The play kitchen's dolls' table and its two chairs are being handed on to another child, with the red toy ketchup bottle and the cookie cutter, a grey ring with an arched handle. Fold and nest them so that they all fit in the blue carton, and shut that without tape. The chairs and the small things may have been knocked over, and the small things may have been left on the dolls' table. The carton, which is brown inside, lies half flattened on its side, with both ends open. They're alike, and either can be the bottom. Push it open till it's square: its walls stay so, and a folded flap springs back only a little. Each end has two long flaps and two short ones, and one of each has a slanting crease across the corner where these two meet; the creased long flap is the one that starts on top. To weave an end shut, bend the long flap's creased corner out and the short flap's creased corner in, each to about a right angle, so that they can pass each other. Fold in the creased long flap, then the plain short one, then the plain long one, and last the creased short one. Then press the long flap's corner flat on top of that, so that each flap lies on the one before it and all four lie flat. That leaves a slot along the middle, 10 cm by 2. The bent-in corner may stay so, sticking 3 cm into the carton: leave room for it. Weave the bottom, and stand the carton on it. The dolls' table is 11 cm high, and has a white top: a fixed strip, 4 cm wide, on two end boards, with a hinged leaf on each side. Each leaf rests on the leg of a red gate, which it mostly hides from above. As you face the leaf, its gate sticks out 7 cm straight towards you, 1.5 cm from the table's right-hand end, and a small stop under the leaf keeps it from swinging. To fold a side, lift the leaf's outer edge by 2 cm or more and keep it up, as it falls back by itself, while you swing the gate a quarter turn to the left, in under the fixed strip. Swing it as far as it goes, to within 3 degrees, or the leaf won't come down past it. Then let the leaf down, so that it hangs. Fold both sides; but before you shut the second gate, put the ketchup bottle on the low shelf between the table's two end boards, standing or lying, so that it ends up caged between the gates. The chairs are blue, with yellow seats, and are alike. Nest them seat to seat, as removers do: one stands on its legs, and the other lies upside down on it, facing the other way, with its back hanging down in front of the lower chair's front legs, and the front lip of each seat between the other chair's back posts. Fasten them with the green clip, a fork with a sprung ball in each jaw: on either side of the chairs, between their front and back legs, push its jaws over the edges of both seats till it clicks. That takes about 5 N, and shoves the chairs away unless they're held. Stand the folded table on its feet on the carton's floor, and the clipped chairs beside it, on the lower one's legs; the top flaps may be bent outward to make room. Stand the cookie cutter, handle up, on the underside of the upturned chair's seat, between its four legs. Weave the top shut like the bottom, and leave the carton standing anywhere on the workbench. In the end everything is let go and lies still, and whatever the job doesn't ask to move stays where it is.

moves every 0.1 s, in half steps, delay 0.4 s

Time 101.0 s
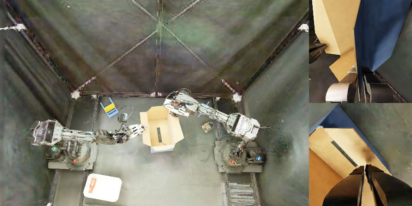C564 R532762355500600500589500454000 L490765338565557550436577494002

hold
R488484503504500500500
R474468501506500499500
R447472510518500500500
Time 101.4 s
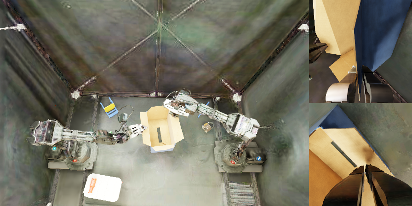C564 R532762355500600499589500454000 L490765338565558550436577494002

R422482514528498501500
R437488507524498503500
R435492507524498503500
R424490514530498505500
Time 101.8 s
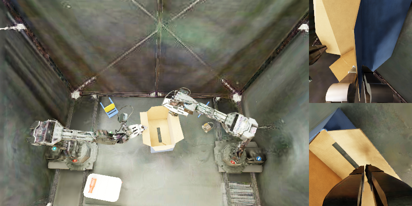C564 R531761356502600502588499453000 L490765338564558550436577494002

R441490510524498505500
R444488500519498506500
R443486502521500506500
R454484521515498508500
